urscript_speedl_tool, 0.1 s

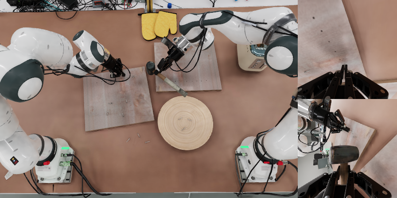R 18 908 498, -68 51 -52, 36 85 38, 25. L -184 989 534, 44 89 -10, 21 0 98, 6. Camera 1034, -3 93 35, 100 3 0

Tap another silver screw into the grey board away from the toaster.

speedl(in_tool([0.000, 0.000, 0.000, 0.00, 0.00, 0.00]), a=5) # right
rq_move(254) # right
speedl(in_tool([0.006, 0.000, -0.004, 0.00, 0.00, 0.00]), a=5) # left
rq_move(255) # left
